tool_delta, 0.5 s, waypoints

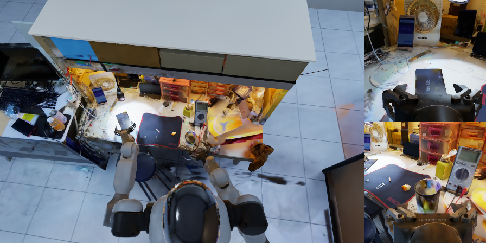R 69 1255 410, -37 50 78, 91 0 42, 95. L -420 1307 586, -35 48 81, 92 0 40, 102. Camera 1351, -1 91 42, 100 1 0

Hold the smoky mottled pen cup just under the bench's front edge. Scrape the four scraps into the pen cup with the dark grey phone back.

R499499516500500500499 L500504518504500499499
